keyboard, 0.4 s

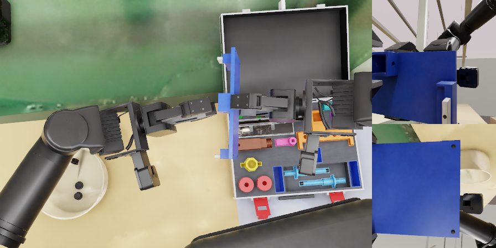R 90 665 141, -96 27 7, -27 -96 -6, 98. L 39 645 133, 94 -26 21, 26 97 5, 41. Camera 904, 0 99 15, 100 0 0

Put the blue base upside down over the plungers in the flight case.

R> d11 r15 w38 k7 e8 l6 x41 L> a30 f8 s8 x1
